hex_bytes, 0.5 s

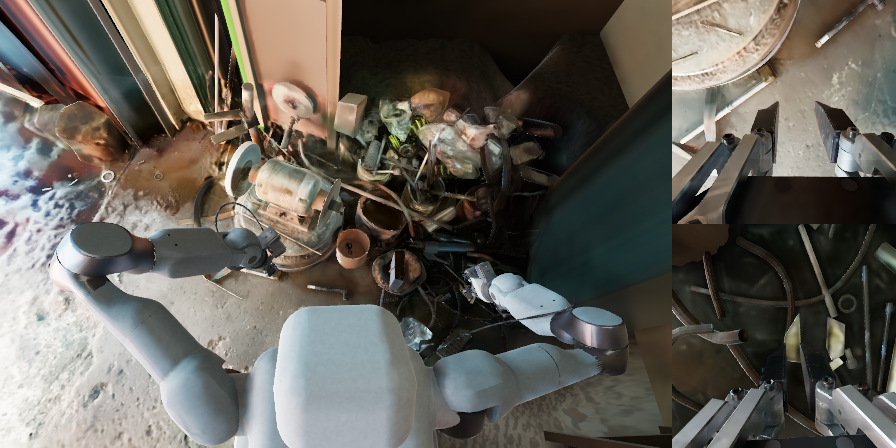R 492 1424 350, -11 97 22, 91 0 42, 12. L -183 1234 374, 13 99 11, 67 0 -74, 29. Camera 1503, 2 92 40, 100 -2 0

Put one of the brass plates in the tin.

BF14A254C7CA7BEA8CFFF800800800800800800B3F
